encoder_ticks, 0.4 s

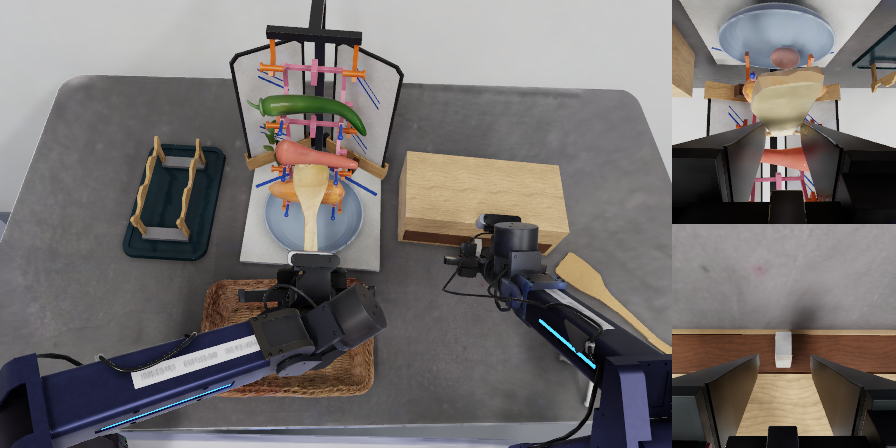R joints 3 89 42 -3 4 6, 378 -291 57, 61 -4 -79, 7 100 0, 39. L joints -64 93 70 -35 -52 -51, 291 22 191, 83 6 -55, -6 100 1, 23. Camera -3 5 860, 48 -3 -88, 2 -100 4
2081,3057,2523,2017,2099,2113,39,1325,3112,2850,1647,1457,1465,23

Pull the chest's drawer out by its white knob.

2076,3144,2540,2088,2095,2108,40,1218,3072,2827,1510,1410,1321,0
